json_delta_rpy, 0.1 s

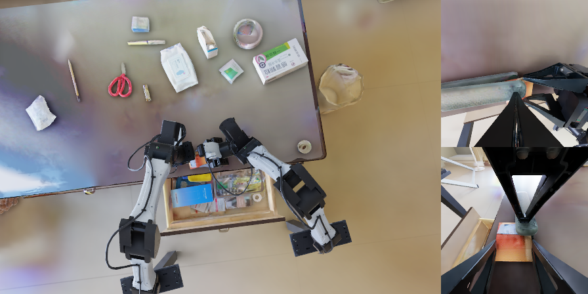R 384 34 23, -2 87 -49, 100 1 -2, 57. L 401 76 53, -2 -32 -95, 1 -95 32, 0. Camera 248 -3 1233, 13 -3 -99, -25 -97 0

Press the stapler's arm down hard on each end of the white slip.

{"right": {"position": {"x": 0.4, "y": 0.4, "z": 0.4}, "grip": 0.54}, "left": {"position": {"x": -4.7, "y": 2.6, "z": -11.9}, "rotation": {"roll": 1.3, "pitch": 1.3, "yaw": -0.1}}}
